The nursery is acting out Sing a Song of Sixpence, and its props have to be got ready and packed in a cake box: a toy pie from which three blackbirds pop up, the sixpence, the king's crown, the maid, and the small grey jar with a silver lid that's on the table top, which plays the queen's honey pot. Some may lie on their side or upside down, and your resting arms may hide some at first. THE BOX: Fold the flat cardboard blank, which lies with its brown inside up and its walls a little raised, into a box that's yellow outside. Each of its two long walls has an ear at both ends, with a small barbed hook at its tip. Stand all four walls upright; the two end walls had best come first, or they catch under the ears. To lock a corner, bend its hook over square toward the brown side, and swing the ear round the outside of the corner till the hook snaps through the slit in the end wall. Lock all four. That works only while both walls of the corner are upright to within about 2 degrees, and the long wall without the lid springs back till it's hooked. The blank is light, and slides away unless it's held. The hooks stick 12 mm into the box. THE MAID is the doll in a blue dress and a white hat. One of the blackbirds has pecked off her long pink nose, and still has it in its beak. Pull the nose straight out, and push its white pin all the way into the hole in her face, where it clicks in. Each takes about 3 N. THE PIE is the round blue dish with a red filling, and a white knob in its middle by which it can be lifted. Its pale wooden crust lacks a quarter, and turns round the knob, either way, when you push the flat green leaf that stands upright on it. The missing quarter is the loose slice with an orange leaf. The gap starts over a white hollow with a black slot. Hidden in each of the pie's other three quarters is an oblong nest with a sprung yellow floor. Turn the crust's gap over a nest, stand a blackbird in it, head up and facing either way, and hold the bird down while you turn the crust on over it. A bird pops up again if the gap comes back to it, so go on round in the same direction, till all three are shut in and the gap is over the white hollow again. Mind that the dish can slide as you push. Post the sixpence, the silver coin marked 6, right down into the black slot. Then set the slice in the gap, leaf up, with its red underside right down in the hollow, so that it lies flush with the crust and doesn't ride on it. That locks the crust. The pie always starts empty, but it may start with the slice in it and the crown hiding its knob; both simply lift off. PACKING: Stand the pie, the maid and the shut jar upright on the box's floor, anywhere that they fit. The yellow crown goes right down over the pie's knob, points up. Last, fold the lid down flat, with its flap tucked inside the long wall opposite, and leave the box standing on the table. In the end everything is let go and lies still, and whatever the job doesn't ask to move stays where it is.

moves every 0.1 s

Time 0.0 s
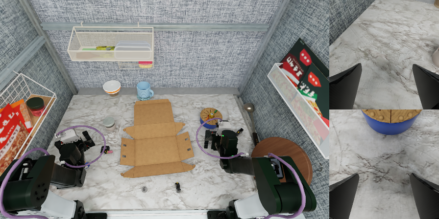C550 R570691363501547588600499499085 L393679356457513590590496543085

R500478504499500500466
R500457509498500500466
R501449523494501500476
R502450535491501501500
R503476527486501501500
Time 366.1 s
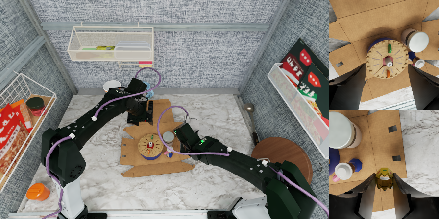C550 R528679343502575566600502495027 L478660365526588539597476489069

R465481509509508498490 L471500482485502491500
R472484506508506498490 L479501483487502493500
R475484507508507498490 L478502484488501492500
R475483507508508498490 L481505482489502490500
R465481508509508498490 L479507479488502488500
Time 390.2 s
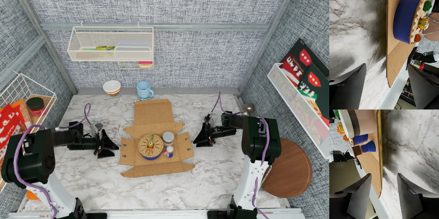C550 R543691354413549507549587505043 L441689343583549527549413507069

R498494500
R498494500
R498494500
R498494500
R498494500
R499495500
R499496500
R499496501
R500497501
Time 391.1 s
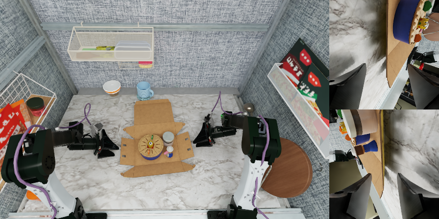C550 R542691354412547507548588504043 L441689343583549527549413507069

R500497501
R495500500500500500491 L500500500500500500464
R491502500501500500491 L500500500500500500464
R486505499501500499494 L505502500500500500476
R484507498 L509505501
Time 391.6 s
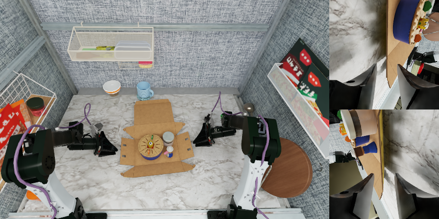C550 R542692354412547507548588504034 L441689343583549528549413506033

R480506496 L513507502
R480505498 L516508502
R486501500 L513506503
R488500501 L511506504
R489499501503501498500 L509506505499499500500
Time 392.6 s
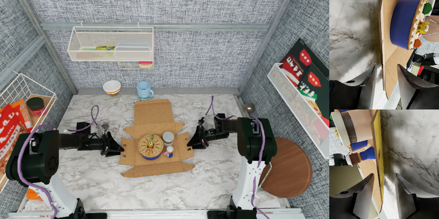C550 R535696353412547507548588502034 L449691344584547528548412505033

R497495500 L506510502
R497495500 L503510501
R497496500 L501510500497499502500
R497496500 L501511499497500502500
R497495500 L501511499497500502500
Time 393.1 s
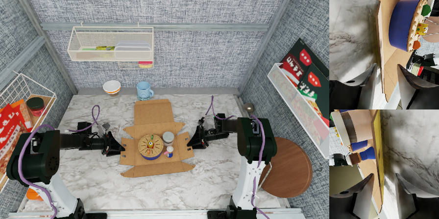C550 R535696353412547507548588502034 L450691345584546528547412504033

R497496500 L501510499497500502500
R497496500 L501509499498500502500
R497495500 L501509499
R497495500 L501509499
R497496500 L501509500
R497496500 L501509499
R497495500 L501509500
R497495500 L501509499
R497495500 L501509500
R497496500 L501509499
R497496500 L501509499
R497496500 L501509499
R497498499 L501509499
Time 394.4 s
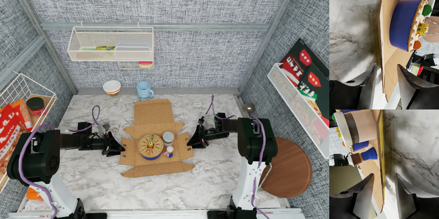C550 R534695354412547507548588503034 L450691345584547528547412505033

R497499498 L501509499
R497499498 L501508500
R498499499 L501506500
R498499499 L500503500
R498499499
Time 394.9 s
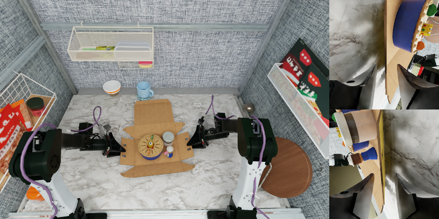C550 R534695353412547507548588503034 L450693344584548527548413506033

R498499499
R498499499
R498499499501500498466 L500501500500500501466
R498500499501500498466 L500501500500500500466
R499501499500500498479 L500501500500500500480
hold
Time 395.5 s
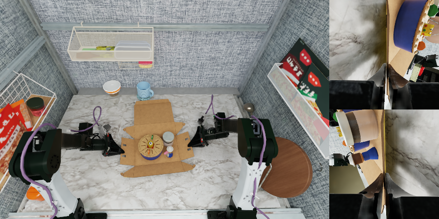C550 R534694353412548507548588504003 L450693344583549527549413506003

hold
hold
hold
hold
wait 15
R498499499501500493498 L503497501499500506497
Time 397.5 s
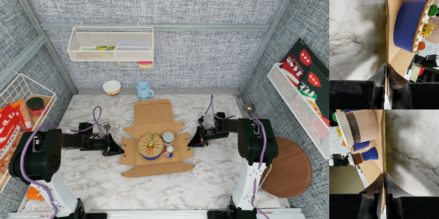C550 R534694353413548507549587504003 L450693344583549527549413506003

R496496499502500487498 L505495501498499512497
R494494499502500482498 L507492501498499518497
R494494499502500479498 L508490501497499523497
R493494499502500479498 L509489502497500525497
R493495499501500479498 L510490502496500525497
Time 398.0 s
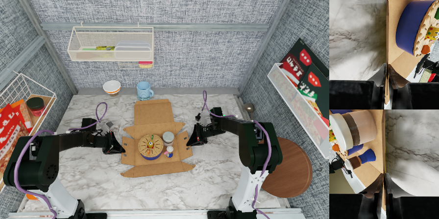C550 R532691353426567510567574507003 L452691345572564526565424508003

R493495499501500479498 L510490502496500524497
R493496499500500479498 L510491501497499524497
R492496499500501479498 L511492502497499524497
R492497499501501479498 L511492502498499524497
R492497499501501479498 L511493502498499523497
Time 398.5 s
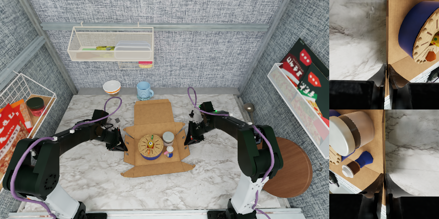C550 R529688353447584513585552509003 L455688345551583522584446510003

R492498499501501479498 L511494501498498523497
R492498499500501479498 L511494501498498523497
R492499499500501479498 L511495501498498523497
R492500499500501479498 L511496501498499522497
R492500499500501479498 L511496501498499522497
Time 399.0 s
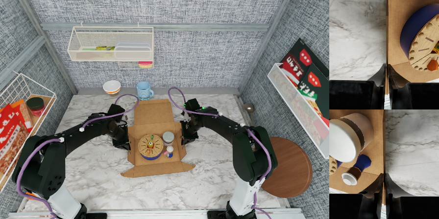C550 R525687352472595517596526511003 L459686345525595520595472511003

R493501499499501481498 L511497501498499521497
R494501499499502482498 L510498501498499520497
R495502500498502484498 L509498501498499517497
R496502500498502485498 L508498501498499515497
R497502500498502487498 L507499501499499513497
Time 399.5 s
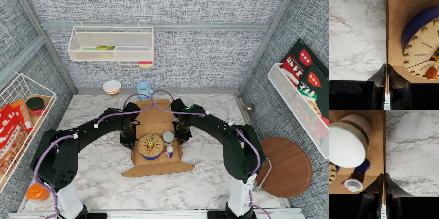C550 R522686352494598519599504512003 L462686346503598517599495511003

R497502499498502489498 L506499501499499512497
R497502499498502490498 L506499501499499511497
R497502499498502490498 L506499501499499511497
R499502500498502494498 L503499500500499507497
R502502500497502498498 L501499500500499502497
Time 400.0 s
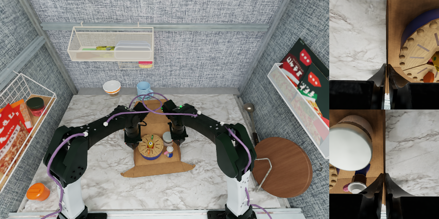C550 R520686352505598520599493512003 L464686346492598516599507511003

R503502500497502502498 L499499500501500499497
R504502500496501504498 L499499500501500497497
R504502500496501504498 L499499500501500497497
R503502500496501504498
R503502499497501503498
R503502499497501503498
R503502500497501503498
R503502499497501503498
R503502499497501503498
R502502499496501504498
R502502499496501504498
R502502499497501504498
R503502500497501503498
R503502500497501503498
R503502500497501503498
R503502499497501503498
R503502499497501503498
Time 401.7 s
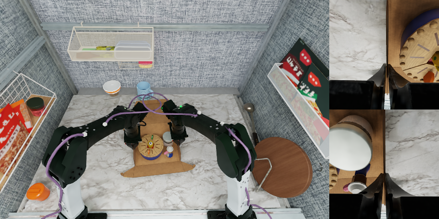C550 R520686352505598520599493511003 L464686346493598516599506511003

R503502499497501503498
R503502499497501503498
R503502499497501502498
R502502499497500502498
R502502499497500502498
R502502499497500502498
R502502499497500502498
R502502499497500502498
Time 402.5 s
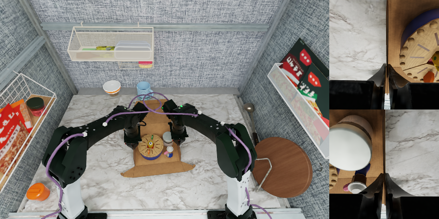C550 R520686352504598520599494511003 L464686346493598516599506511003

R502502500497500502498
R502502499498500502498
R502502499
R501502499
R501502499
R501502499
R501502499
R501502499
R501502499
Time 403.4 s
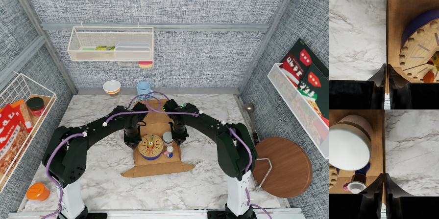C550 R521686352502598518599496511003 L464686346493598516599506511003

R501502499
R501502499
R501502499
R501502499
R500502502500497499498 L500499496501496498497
R500501504501494500498 L500499493501493498497
R499501509504488500498 L501499486500488498497
R497500514506483500498 L502498479499482498497
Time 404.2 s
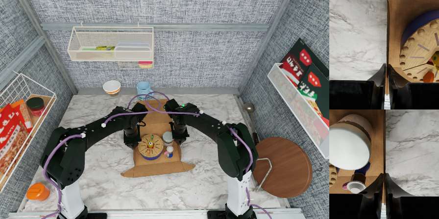C550 R521686352500598518599497513003 L464686346493598518599504514003

R494499519509477501498 L504498471498476499497
R491498523511473502498 L505498467498472499497
R488498527513470503498 L507498466498470499497
R485498530514469504498 L507498467497469498497
R481498532514468506498 L508497469497468498497
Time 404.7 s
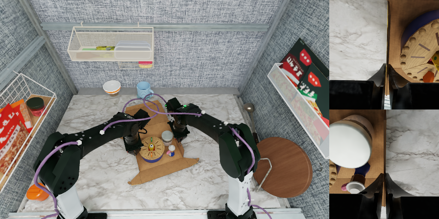C550 R521686357493597524593497536003 L466686337490598517593503537003

R478497533514468507498 L509497471497467498497
R474497533514467508498 L510497472498467499497
R472497531513468508498 L511497473498467499497
R475497524510475507498 L507497479498474499497
R500500500500500500498 L500500500500500500497
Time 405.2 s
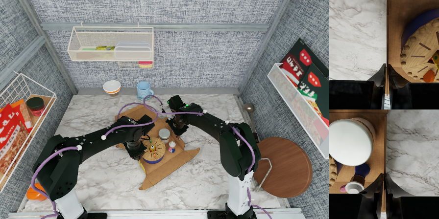C550 R518686364481594529581498558003 L470686331487598514582502558003

R500500500500500500498 L500500500
R501500498 L496500506500504500497
R500500498 L496500505
R499500497 L496500505
R499500497 L498500504
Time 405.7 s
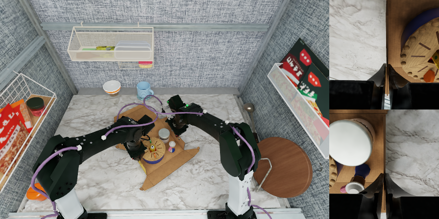C550 R518686364481594530581498558003 L470686331488598514582502557003

R499500497 L498500504
R499500497 L498500504
R499500497 L497500504
R499500497 L497500504
R500500497 L498500503
R500500498 L498500503
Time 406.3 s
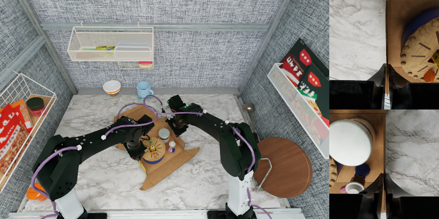C550 R518686364481594530581498558003 L470686331488598513582502557003

R501500498 L498500503
R501500498 L498499503501501501514
R501500498 L498499503501501501513
R501500498 L498499503501501501512
R501500498 L496497501
L495488500
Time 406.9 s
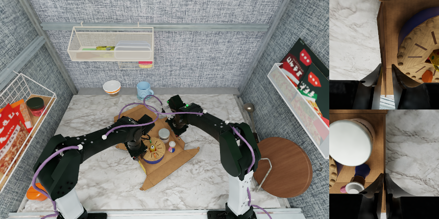C550 R518686364481594530581498558003 L471687332490598514584501555015

L495480499
L495472499
L495466499
R500500500499499499498 L491459495
R499500501499497500498 L487452492
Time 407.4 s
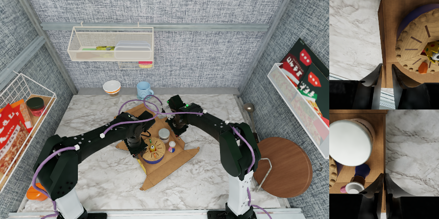C550 R518686364481594530581498558003 L472681332489598513584502554016

R496500504500494500498 L485454488502503500500
R494499507500491500498 L484457485504508499500
R491499510500487500498 L484466482506514499500
R488499513500482500498 L485475482506518499500
R485499515500478500498 L485486481506521499500
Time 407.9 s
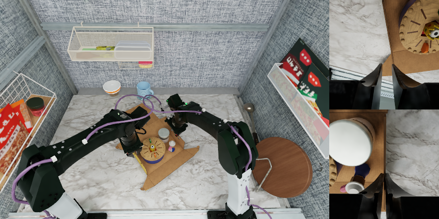C550 R517686365481594528579498562003 L468670329494598520590496543016

R482499515501475501498 L490491484508524499500
R481499514501473501498 L494492485509526497500
R480499513501472501498 L497491487511527496500
R478499513501472502498 L498491489511528495500
R478499512502471502498 L498492490511528495500
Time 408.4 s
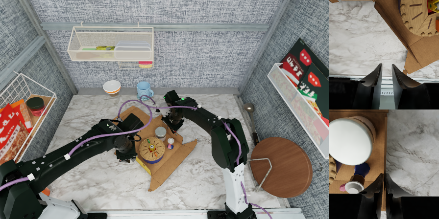C550 R513686370476595522565499576004 L466670323505596527599491513016

R477499510502471502498 L499493490511528495500
R475499509502470502498 L500493490511528495500
R474499509502470502497 L500493490511528494500
R472499508503470502497 L501492490512528494500
R471499506503470502498 L501493490512529494500
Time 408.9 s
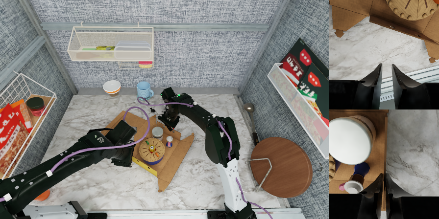C550 R509686373472595515548500588004 L465671318520593532597486478016

R470499505503469502498 L501493490512529494500
R470499504503469502497 L502493490511529494500
R470499503502469502497 L502494489511528494500
R471499501502470503497 L501494490511528493500
R472499500502471503498 L500494489511528493500
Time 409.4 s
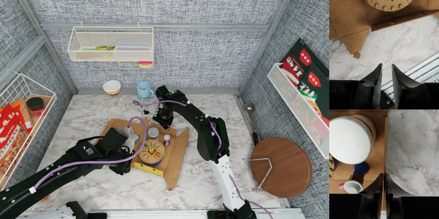C550 R502686375469595508527500596004 L464671313536588531582485445016

R474499499502473503497 L501494490511528493500
R475499499502474503497 L501494490511528493500
R477499498502476503497 L501495489511528493500
R480499497502478503497 L501495488510529493500
R482499497502481503497 L501494487510529493500
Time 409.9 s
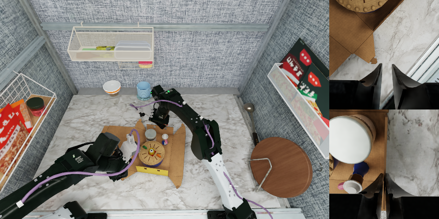C550 R497686376468595502510501599004 L463671309551582525558488420016

R483499499503483503497 L502494487510529493500
R485499499503485503498 L501496485510529493500
R487499499503487503498 L500497484509530493500
R488499500503488503497 L500497484508528494500
R488499500503489503497 L500497483507526495500
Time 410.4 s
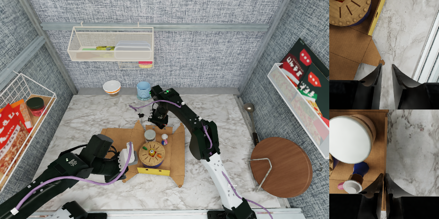C550 R496686375468595501506501600004 L463671306563576516528496404016

R488499500503489503498 L500498482505522496500
R488499500503489503497 L498499481504521496500
R488499500503489503498 L497499482504521496500
R488499500503489503497 L497500482503520496500
R489499501503490503498 L498499484501515496500
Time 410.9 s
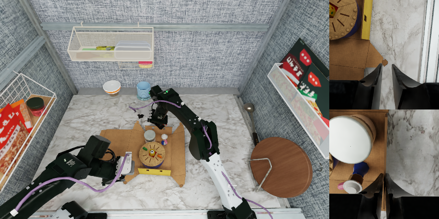C550 R495686375468595500502501600004 L463671303567574506504504400016

R491499502502492503498 L498499485499509497500
R494499502502495503497 L499499487497505498500
R496499503501497503497 L499499488497502498500
R497499502501497502497 L499499489496501498500
R497499502501497502497 L498499490496500499500
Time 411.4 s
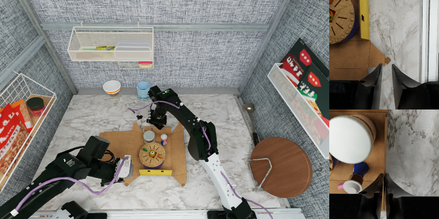C550 R494686374467595499499500600004 L463671302568573503499506400016

R497499502501497502498 L499498491496500499500
R497499503501497503498 L499498491496500499500
R496499504502498503498 L498498491496500499500
R497499503501498503498 L498498491496500499500
R497499503 L499498491496500499500
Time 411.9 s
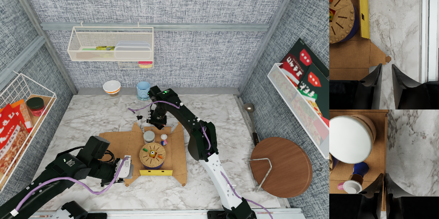C550 R494686374467594499498501600004 L463671302568573503498506400016

R497499503 L499498491496500499500
R497499503 L499498491496500499500
R497499503 L499498491496500499500
R498499503 L499498491496500499500
R498499503 L499498492496500498500
R498499503 L498498492496499499500
R498499503 L499498491496500499500
R498499503 L499498491496500499500
R498499503 L499498491496500499500
R498499503 L498498492496499499500
R498499503 L498498492496499499500
R498499503 L498498492496499499500
R498499503 L499498491496500499500
R498499503 L499498491496500499500
R498499503 L499498491496500499500
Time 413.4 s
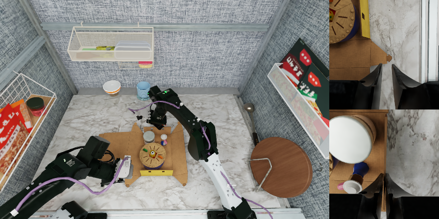C550 R493686374467594498496501600004 L463671302568573503498506400016

R499499503 L498498492496499499500
R499499503 L498498492496499499500
R499499503 L499498492497500499500
R499499503 L499498493497500498500
R499499504 L500497493497500498500
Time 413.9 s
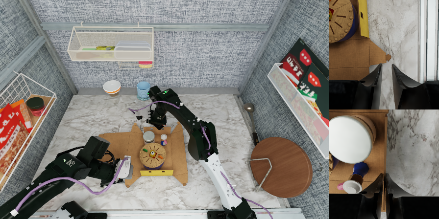C550 R493686374466594498496501600004 L462671301568573502498505400016

R499500504 L500497493497500498500
R499499504 L499498494
R499499503 L499498494
R499499504 L499498494
R500500504 L500498494
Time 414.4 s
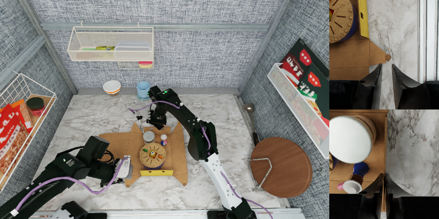C550 R493686374466594498496501600004 L462671301569573501498504400016

R500499504 L500498494
R500499504 L500498494
R499499504 L499498494
R499499504 L499498494
R500499504 L499498494
R500499504 L500498495
R500499504 L500498496
R499500503 L500498496
R500499503501501501518 L497513493499499500484
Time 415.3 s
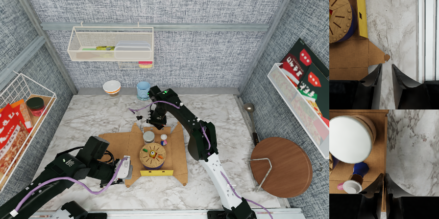C550 R493686374466594498495501600004 L462671300569573501498503400012

R500499502501501501518 L495527491499500500484
R500499502501502501515 L494531491500500499491
R503499501501504499500 L495533494
R504496502502506499500 L498532498504501497500
R504493503502506499500 L500528499505501497500
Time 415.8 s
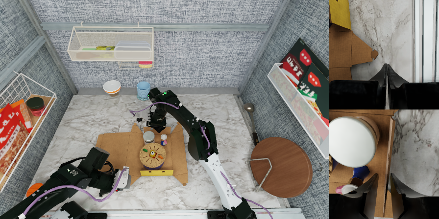C550 R493689373465594494491503600020 L459686295567574498497500400000

R506481504503506504500 L502515503505501497500
R509468506504506509500 L505502507505501496500
R512461506504507513500 L506495509505500496500
R513454508504507516500 L504496505503500497500
R522453516503510516500 L503497503502500498500
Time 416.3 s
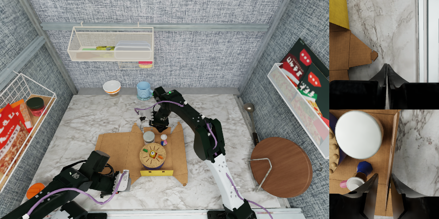C550 R495684372456590494490502599020 L459688295568573500496503400000

R529457523502512516500 L503497502
R527469523501511512500 L503497502
R532480525499511511500 L502497502
R533485525499510511500 L502497503
R531486524499509510500 L502498502
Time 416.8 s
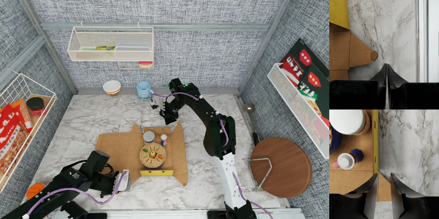C550 R504677380442581497497501600020 L459688295568573500496503400000

R534496526500507512500 L502498502
R533505526500505513500 L502498502
R530514523499503513500 L502498502
R521516516498503509500 L502498502
R517521513497502507500 L502498502
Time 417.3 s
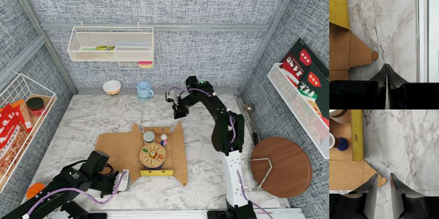C550 R515676389430572500499498600020 L459688296568573500496503400000

R514522509496502506500 L502498502
R514522509496502506500 L502498502
R516520509496503505500 L502498502
R518517510497504504500 L502498502
R516515509497504503500 L502498502
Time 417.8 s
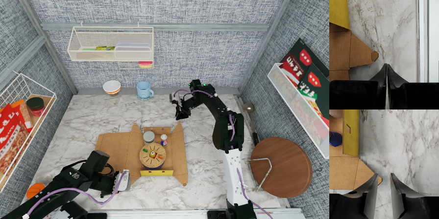C550 R518682391425566498496498600020 L459688296568573500496503400000

R513513507497504503500 L502498502
R512513506496504503500 L502498502
R513514506496504503500 L501498502
R514514506495504502500 L501498501
R513511505495505501500
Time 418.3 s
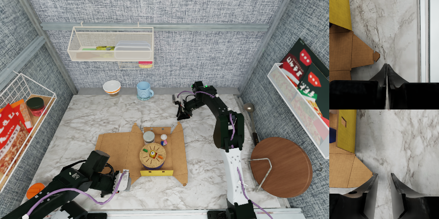C550 R520685393422563497494497600020 L459688296569573501496504400000

R510508504495505500500
R508504502495505500500
R508503502495505499500
R508503502495505499500
R508504501495505499500
